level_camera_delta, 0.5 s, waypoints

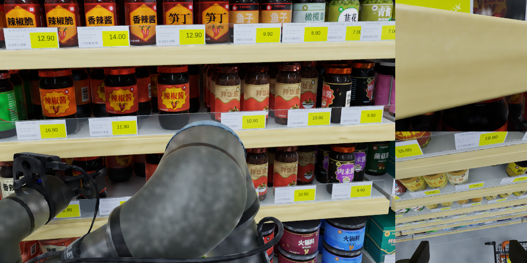R 996 359 733, 0 87 49, 100 2 -2, 88. L -235 323 804, 34 -3 94, 94 -1 -34, 67. Camera 236, 0 29 96, 100 1 0

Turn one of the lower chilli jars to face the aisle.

L498498500500454501487
